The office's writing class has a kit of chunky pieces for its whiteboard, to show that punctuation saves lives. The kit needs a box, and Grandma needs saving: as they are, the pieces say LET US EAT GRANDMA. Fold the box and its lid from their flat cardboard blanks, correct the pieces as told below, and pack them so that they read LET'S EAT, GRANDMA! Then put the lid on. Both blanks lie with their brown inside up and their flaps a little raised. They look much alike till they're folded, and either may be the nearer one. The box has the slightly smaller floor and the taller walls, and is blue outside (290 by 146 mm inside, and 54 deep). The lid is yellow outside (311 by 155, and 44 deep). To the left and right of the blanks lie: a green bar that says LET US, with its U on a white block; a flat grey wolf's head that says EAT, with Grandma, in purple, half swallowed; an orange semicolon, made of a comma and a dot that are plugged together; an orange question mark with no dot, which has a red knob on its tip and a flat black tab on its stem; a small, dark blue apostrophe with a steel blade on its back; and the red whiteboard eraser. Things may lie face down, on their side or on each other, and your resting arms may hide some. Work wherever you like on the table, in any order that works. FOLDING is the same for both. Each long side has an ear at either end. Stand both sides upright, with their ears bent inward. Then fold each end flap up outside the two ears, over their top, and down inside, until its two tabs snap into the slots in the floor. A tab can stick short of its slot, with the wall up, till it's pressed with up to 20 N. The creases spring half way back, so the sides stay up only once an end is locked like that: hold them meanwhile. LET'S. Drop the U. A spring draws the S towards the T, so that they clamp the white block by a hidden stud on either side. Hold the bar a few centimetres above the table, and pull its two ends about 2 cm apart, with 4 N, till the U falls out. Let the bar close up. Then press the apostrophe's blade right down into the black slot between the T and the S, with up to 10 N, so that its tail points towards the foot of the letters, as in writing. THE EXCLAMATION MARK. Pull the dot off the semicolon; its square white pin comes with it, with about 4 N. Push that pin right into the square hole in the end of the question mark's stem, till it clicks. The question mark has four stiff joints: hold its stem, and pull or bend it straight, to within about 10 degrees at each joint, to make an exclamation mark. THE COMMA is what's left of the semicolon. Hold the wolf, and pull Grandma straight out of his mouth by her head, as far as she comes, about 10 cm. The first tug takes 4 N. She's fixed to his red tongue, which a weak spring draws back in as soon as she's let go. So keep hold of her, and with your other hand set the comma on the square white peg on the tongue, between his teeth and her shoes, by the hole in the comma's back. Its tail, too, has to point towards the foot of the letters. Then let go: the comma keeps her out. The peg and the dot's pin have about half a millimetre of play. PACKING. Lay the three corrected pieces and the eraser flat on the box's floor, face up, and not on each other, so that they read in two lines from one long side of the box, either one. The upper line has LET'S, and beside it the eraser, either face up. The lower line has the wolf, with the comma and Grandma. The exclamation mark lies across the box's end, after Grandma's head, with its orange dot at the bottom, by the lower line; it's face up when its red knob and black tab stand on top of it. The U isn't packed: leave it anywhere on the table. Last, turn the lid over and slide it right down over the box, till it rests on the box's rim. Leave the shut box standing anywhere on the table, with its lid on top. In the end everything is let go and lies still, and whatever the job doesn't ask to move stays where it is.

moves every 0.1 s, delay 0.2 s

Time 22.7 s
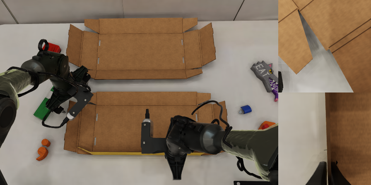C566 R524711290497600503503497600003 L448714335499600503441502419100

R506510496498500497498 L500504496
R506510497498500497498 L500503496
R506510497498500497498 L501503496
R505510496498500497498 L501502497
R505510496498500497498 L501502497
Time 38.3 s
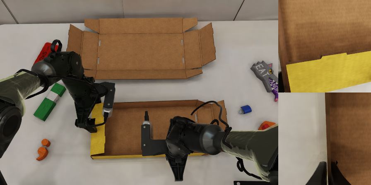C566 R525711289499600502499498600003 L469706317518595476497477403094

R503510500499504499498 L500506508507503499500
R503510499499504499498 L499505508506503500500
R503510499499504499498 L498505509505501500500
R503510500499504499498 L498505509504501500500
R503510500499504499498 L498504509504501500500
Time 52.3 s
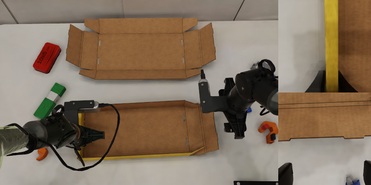C566 R562702313499600501497499600070 L456714303498599515600501504008

R499522498 L497509497
R499519498 L497509497
R500517497 L498509498
R500518496 L498509498
R500517496 L498509498
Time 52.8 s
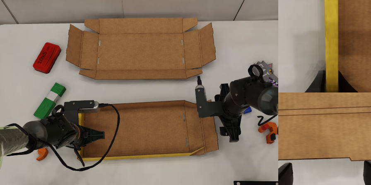C566 R562709313499600501497498600070 L456714303498599515600501504008

R500516496 L498508498
R500515496 L498508498
R500515495 L498509498
R500513495 L497509497
R500510495 L498509498
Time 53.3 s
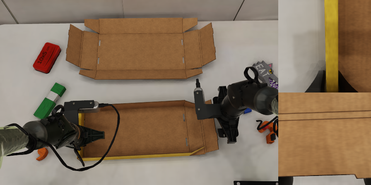C566 R561713313499600502497498600070 L456714303498599515600501504008

R501508495 L498509498
R501507495 L498509498
R501506495 L498508498
R501506495 L498508498
R501506495 L498508498
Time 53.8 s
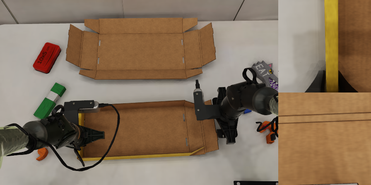C566 R561714313499600502498498600070 L456714303498599515600501504008

R501506495 L497509497
R501506495 L498509498
R501506495 L498509498
R501505496 L498509498
R500503498 L498508498
L498508498
L498509498
L498509498
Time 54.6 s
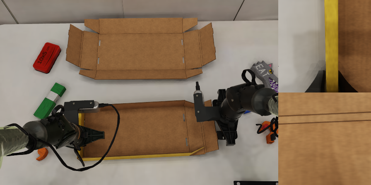C566 R562715312499600501498499600070 L456714303498599515600501504008

R486500500499499507500 L497509498
R471500500499499514500 L498508498
R462499501499499518500 L498508498
R462499502499499518500 L498509498
R468499503500499516500 L497509497
R474496504501499510500 L498509497
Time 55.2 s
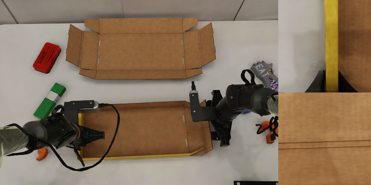C566 R552716311482598498498501600070 L456714303498599515600501504008

R478494504501499506500 L498509498
R482494502501499503500 L498509498
R480491502 L498508498
R476488502 L498508498
R474485501500500503500 L498508497
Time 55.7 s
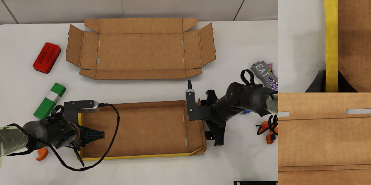C566 R549716312479598500497500600070 L456714303498599515600501505008

R473483501500500504500 L499509497
R475484500500500504500 L501509498
R477486500500500505500 L502508498
R478488501500500505500 L502508498
R478489501500499505500 L502508498
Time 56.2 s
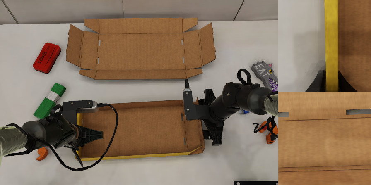C566 R548714312480598500497500600070 L455714303497599515600502505008

R478489501500499505500 L503508498
R478489501500499505500 L503508498
R478489501500499505500 L503508498
R478489501500499505500 L503508498
R478489501500499505500 L503508498
R478489501500499505500 L503508498
R478489501500499505500 L503508498
R478489501500499505500 L503508498
R478489501500499505500 L503508498
R500500500500500500500 L503507498
L503507498
R498499500 L503508498
R497499500 L502508498
R498499500 L503508498
R499500500 L503508498
R500500500 L503508498
L502508498
L502508498
L503508498
L503508498
L503508498
L503508498
L503508498
L503508498
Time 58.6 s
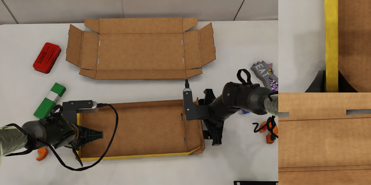C566 R548714312480598500497500600070 L455714303497599515600502505008

L503508498
L503508498
L503508498
L503507498
L503508498
L503508498
R495496501 L503508498
R491492502500500502500 L503508498
R488489502500499503500 L503508498
R484486503500499504500 L503508498
R481485503500499500500 L503507498
R478484503501499496500 L503507498
